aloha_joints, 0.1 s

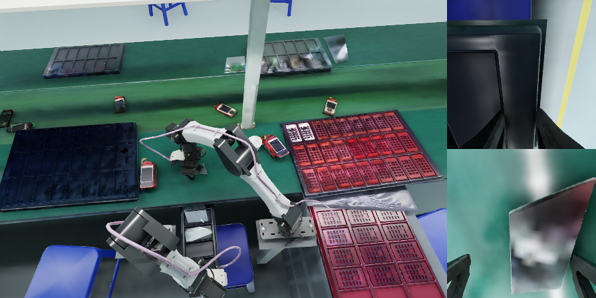R joints 49 141 114 -70 -7 -33, 275 85 21, -17 -1 -98, 97 -15 -17, 89. L joints -127 110 38 -18 0 -40, -145 67 -55, 0 0 -100, -100 -6 0, 26. Camera -197 -23 938, 53 -2 -85, -6 -100 -1
[-2.221, 1.920, 0.660, -0.316, 0.002, -0.705, 0.29, 0.851, 2.458, 1.982, -1.217, -0.124, -0.577, 1.00]

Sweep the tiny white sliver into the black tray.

[-2.221, 1.920, 0.660, -0.316, 0.002, -0.705, 0.00, 0.895, 2.402, 1.870, -1.148, -0.133, -0.565, 1.00]
